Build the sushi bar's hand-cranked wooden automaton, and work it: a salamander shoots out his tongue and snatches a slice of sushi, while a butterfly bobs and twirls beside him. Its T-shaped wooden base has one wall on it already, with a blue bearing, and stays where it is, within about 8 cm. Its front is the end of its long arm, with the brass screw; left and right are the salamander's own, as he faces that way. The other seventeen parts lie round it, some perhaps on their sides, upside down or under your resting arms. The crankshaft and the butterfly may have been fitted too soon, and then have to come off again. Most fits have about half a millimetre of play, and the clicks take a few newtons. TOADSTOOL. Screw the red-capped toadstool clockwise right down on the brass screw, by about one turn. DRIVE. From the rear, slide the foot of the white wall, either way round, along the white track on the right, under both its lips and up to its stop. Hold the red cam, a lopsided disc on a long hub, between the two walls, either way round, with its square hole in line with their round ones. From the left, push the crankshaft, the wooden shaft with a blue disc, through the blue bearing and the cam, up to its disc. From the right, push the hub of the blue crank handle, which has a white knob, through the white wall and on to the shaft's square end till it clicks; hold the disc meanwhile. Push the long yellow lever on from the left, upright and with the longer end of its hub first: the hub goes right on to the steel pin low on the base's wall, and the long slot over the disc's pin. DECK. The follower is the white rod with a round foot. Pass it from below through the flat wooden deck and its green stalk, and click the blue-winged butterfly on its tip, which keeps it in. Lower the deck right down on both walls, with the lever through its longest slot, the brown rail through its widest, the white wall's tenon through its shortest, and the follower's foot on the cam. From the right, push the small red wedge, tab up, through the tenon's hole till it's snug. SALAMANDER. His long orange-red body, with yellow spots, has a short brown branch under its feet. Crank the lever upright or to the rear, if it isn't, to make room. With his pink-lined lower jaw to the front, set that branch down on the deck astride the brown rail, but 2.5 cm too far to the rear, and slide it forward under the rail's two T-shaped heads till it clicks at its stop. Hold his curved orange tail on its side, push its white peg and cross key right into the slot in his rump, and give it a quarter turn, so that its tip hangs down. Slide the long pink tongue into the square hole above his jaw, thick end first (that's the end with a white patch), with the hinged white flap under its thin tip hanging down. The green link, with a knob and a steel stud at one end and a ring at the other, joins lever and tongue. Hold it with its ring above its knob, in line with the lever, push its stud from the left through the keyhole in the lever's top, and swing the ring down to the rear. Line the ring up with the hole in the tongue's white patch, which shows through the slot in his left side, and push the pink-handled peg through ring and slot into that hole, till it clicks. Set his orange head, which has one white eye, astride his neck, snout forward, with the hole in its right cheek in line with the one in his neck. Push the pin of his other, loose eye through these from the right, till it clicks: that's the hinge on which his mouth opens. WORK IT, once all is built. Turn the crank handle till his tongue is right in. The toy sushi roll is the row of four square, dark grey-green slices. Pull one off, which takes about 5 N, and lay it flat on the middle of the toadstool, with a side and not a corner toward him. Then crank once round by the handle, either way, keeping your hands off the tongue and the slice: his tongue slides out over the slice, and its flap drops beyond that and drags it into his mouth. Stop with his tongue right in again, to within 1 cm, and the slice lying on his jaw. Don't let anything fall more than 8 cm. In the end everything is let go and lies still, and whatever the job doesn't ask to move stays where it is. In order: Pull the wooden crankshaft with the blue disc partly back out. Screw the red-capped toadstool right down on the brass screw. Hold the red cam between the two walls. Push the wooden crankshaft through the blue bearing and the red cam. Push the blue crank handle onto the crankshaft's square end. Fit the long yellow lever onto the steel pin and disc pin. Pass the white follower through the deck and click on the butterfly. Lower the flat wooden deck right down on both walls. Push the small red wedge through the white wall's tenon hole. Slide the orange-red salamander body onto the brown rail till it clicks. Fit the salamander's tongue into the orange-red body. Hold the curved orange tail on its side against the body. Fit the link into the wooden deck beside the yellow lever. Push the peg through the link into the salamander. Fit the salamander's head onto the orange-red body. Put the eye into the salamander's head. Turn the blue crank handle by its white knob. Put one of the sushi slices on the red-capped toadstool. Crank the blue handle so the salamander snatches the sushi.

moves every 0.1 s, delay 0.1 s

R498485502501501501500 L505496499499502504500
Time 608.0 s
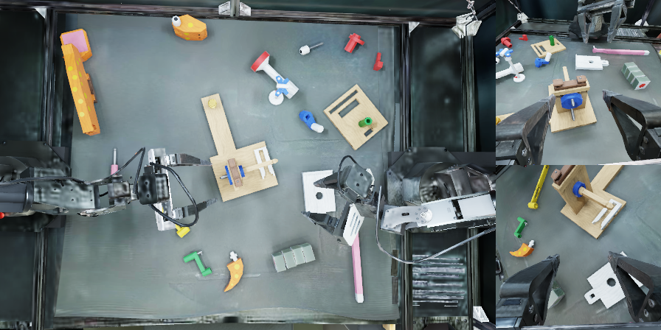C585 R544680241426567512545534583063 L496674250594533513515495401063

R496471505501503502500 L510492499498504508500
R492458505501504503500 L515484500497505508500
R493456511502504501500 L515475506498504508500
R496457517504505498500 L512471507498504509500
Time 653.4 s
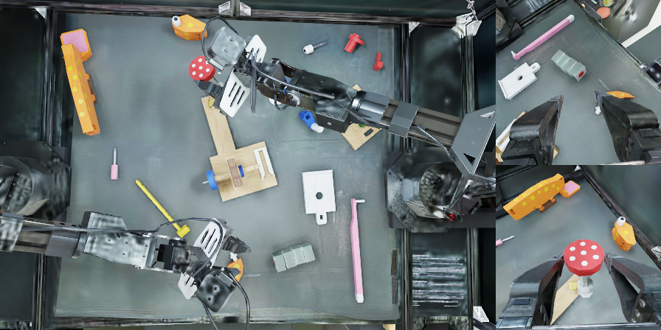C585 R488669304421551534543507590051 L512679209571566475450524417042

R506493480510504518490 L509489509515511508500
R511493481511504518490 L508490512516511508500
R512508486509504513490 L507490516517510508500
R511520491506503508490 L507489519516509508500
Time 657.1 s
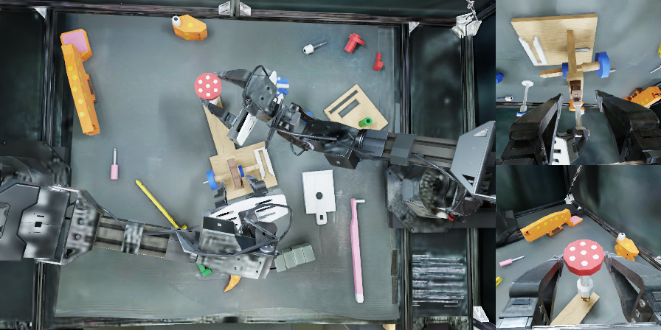C585 R492669297413523544546506588051 L506679251483586548405498470042

L501495501
L502495500
L501495499
L501495499
L501496499
L501496499
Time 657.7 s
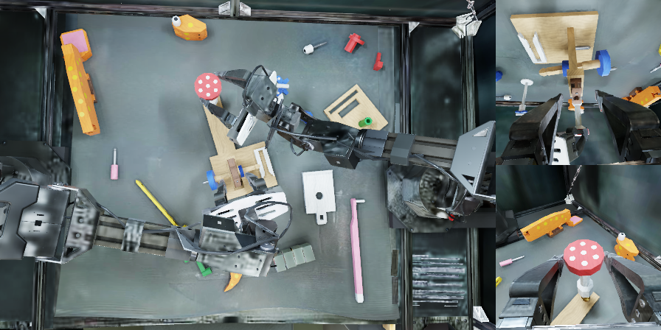C585 R492669297413523544546506588051 L506678251483586548405498469042

L501497499
hold
hold
hold
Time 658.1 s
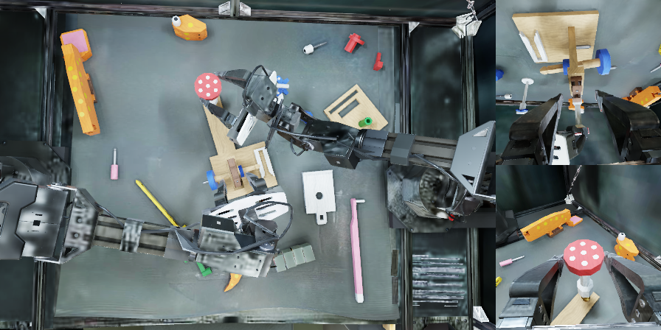C585 R492669297413523544546506588051 L506678251484586548405499469042

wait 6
R501501499 L500507503
R502503499 L500512506
R502502499 L499512506
R501503499 L497514509
R500504500 L496514510
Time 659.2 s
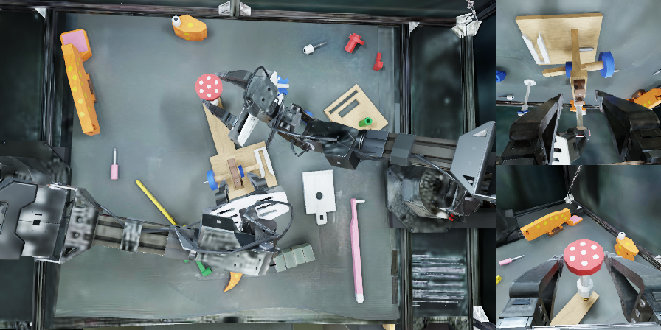C585 R492669297413523544546505588051 L507680252485587547405500470042

R500505500 L495515510
R500503500 L495512508
R500503499 L495511508
R500504500 L495510508
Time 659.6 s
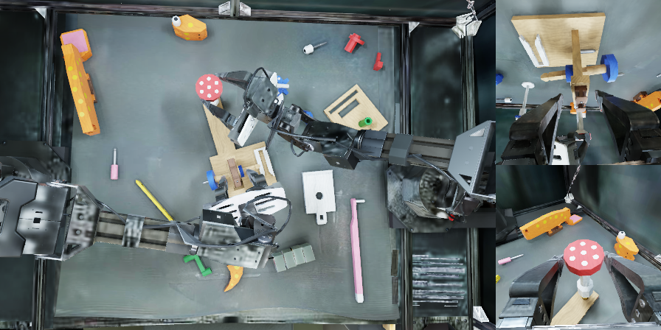C585 R492670297413523544546505588051 L507683254485587547405500470042

R500505500 L496510508
R500504500 L495508507500500501460
R500502500 L496506505500500501460
L496505505501500501472
